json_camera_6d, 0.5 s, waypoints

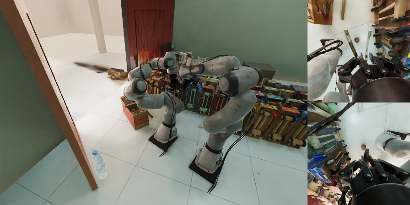R 263 -83 1303, -13 77 63, -52 49 -70, 25. L 194 -128 1354, 16 88 44, 64 -43 63, 30. Camera 980, 0 -83 -56
{"right": {"position": [0.263, -0.083, 1.303], "rotation": [0.844, 0.417, -0.337, -0.521, 0.485, -0.703], "gripper": 0.025}, "left": {"position": [0.194, -0.128, 1.354], "rotation": [-0.749, -0.180, 0.637, 0.643, -0.430, 0.634], "gripper": 0.030}}

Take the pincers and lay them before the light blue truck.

{"right": {"position": [0.299, -0.014, 1.327], "rotation": [0.807, 0.438, -0.396, -0.579, 0.461, -0.672], "gripper": 0.000}, "left": {"position": [0.142, -0.167, 1.348], "rotation": [-0.885, -0.065, 0.460, 0.428, -0.501, 0.752], "gripper": 0.030}}
